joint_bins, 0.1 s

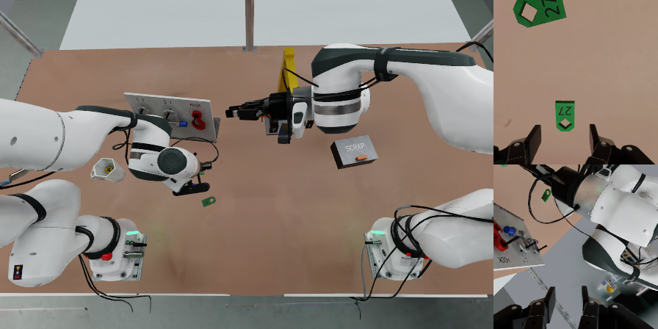R joints 31 -4 24 -129 121 144 88, 324 67 378, 6 97 -24, -73 20 65, 34. L joints -89 -2 39 -160 51 159 74, 260 232 66, 28 6 -96, -15 99 2, 58. Camera -53 19 935, 36 1 -93, -1 -100 -1

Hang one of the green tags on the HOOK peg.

128 128 128 128 128 128 128 99 128 128 128 127 127 129 129 169
